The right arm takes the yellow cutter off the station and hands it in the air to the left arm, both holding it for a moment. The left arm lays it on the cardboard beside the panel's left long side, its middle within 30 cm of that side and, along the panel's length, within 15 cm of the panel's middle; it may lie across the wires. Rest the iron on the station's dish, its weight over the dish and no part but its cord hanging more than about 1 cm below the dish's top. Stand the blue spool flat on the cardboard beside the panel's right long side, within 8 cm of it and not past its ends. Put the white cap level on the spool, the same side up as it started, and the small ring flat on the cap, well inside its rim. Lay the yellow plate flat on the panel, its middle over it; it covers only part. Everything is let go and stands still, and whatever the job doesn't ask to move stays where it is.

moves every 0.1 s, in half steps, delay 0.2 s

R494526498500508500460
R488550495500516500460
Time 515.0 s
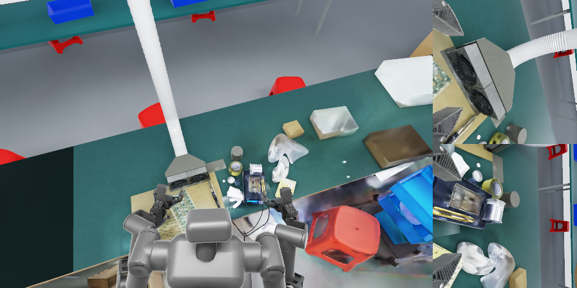C559 R576803365481557580597499523108e568792240 L440805369515558580598501480108e410793250

R477568488498518504460
R479562488498516504460e463486461
R481554489498514504472e485484465
R487546489496510502482
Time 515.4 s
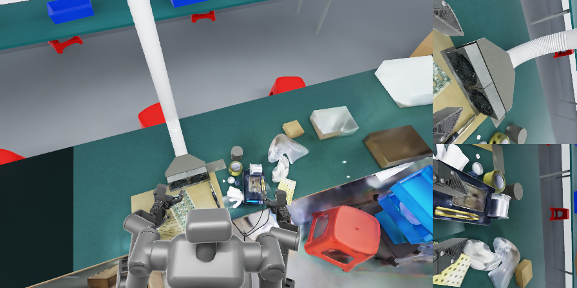C559 R575811364491556582599499512066e559792235 L440805369515558580598501480108e410793250

R486536493496506502493
R490526495498506500500
R492522495500506500500e513488483
R492520495e525486482
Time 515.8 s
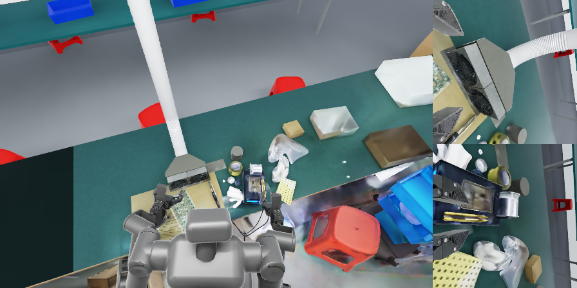C559 R573819363497557582600499505045e557790231 L440805369515558580598501480108e410793250

R496520494498502500500
R496516496498504500500
R494516498500504502500e519490491
R494516498500504502500e529488490
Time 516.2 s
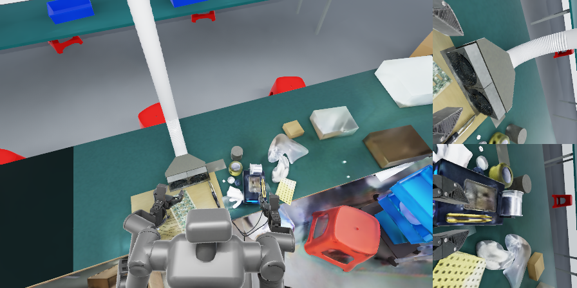C559 R572822362499557582600499501045e558788228 L440805369515558580598501480108e410793250

R498516494
R496508498
R498504500
hold
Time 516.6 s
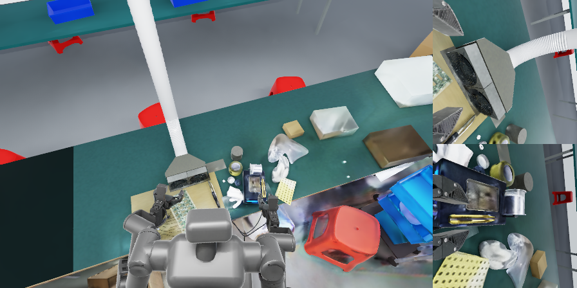C559 R572824362501557582600500499045e561787227 L440805369515558580598501480108e410793250

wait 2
R499514512
R498526524
R500534524
R498536520e539498513
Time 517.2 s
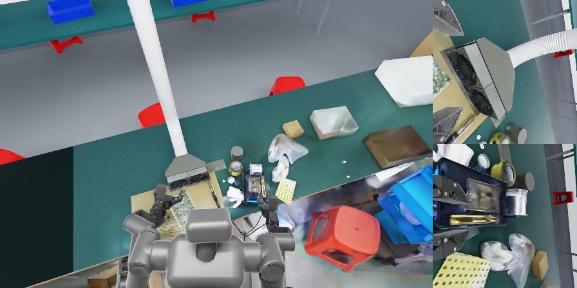C559 R572827363501557582600500499045e562787228 L440805369515558580598501480108e410793250

R499530510e548490506
R500520502
R498512498498500500464
R500506498498502500464
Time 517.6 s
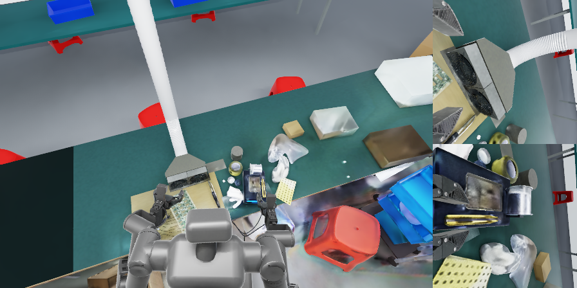C559 R572833367501557582600500499045e567787231 L440805369515558580598501480108e410793250

R500502500500500500473e510496499
R498498502500500500490e510496499
R500500498500500498491
R498500500500500500491
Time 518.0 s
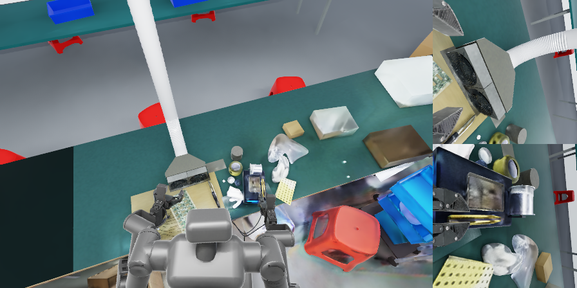C559 R572834367501557582600500498018e568787231 L440805369515558580598501480108e410793250

R498480496
R500458494
R504448494
R504452494e528486496
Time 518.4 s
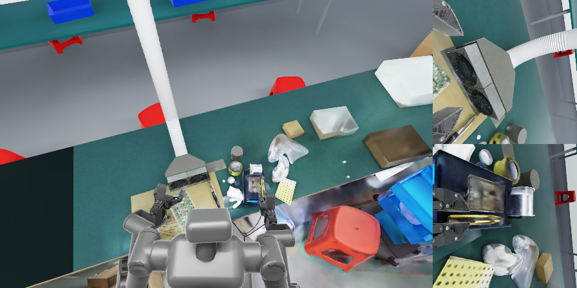C559 R571831366501558581600500499018e569787231 L440805369515558580598501480108e410793250

R504472496e528488496
R506492498
hold
hold
